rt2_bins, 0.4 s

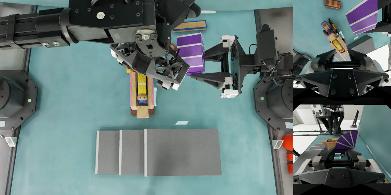R 50 -126 193, 4 98 -17, 100 -4 -1, 38. L 17 -5 234, -2 -6 -100, -50 -86 7, 48. Camera -131 8 668, 21 -1 -98, 0 -100 1

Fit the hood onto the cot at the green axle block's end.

0 128 128 127 128 129 128 255 134 114 147 115 110 13 1
